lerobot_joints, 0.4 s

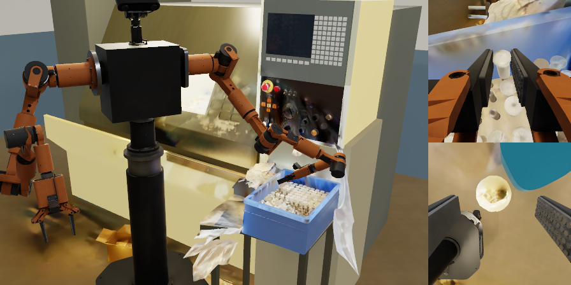R joints 117 -68 -83 -116 29 128 8, 366 -392 282, 25 4 -97, -1 -100 -4, 72. L joints 40 76 -9 38 -85 106 -138, 120 625 150, -76 -31 -58, -32 94 -9, 18. Torso joints 58. Base. Camera 1554 -477 992, -83 43 -34, 46 89 0
{"right_j1.pos": 117.0, "right_j2.pos": -67.6, "right_j3.pos": -83.3, "right_j4.pos": -115.5, "right_j5.pos": 28.8, "right_j6.pos": 128.5, "right_j7.pos": 7.7, "right_grip.pos": 99, "left_j1.pos": 40.4, "left_j2.pos": 76.1, "left_j3.pos": -8.9, "left_j4.pos": 37.9, "left_j5.pos": -85.0, "left_j6.pos": 106.1, "left_j7.pos": -137.8, "left_grip.pos": 25, "t1.pos": 58.5, "forward.pos": 0.0, "left.pos": 0.0, "turn_left.pos": 0.0}

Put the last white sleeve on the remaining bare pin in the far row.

{"right_j1.pos": 117.0, "right_j2.pos": -67.6, "right_j3.pos": -83.3, "right_j4.pos": -115.5, "right_j5.pos": 28.8, "right_j6.pos": 128.5, "right_j7.pos": 7.7, "right_grip.pos": 99, "left_j1.pos": 40.7, "left_j2.pos": 76.1, "left_j3.pos": -9.1, "left_j4.pos": 37.3, "left_j5.pos": -85.1, "left_j6.pos": 105.8, "left_j7.pos": -138.7, "left_grip.pos": 19, "t1.pos": 58.5, "forward.pos": -0.1, "left.pos": 0.0, "turn_left.pos": 0.0}
